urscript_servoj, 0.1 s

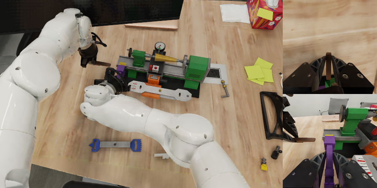R joints -34 -102 0 -57 93 -1 -74, 525 145 77, 79 -7 -60, -8 -100 0, 16. L joints 4 -75 52 -23 133 6 59, 606 270 75, 16 -2 -99, 98 -9 17, 15. Camera 81 -15 802, 47 6 -88, 13 -99 0
servoj([-0.5923, -1.7818, -0.0003, -0.9979, 1.6232, -0.0240, -1.2919]) # right
rq_move(204) # right
servoj([0.0677, -1.3038, 0.9096, -0.3966, 2.3235, 0.1000, 1.0219]) # left
rq_move(206) # left

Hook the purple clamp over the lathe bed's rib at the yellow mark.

servoj([-0.5853, -1.7894, 0.0053, -0.9785, 1.6271, -0.0175, -1.2788]) # right
rq_move(255) # right
rq_move(228) # left
